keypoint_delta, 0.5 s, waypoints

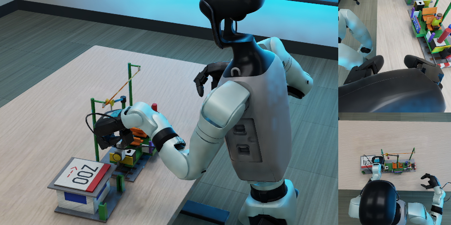R 120 727 1379, -37 63 -68, -88 0 48, 36, tips -12 59 127, -12 103 125, -47 42 56. L -136 759 1145, 12 98 13, -84 3 54, 14, tips 9 70 124, 10 91 128, 46 40 54. Camera 861, 0 50 87, 100 0 0

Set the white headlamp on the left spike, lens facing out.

R500500500506499497495501503t500501500i500499500 L496501499505499491483501507i500500500
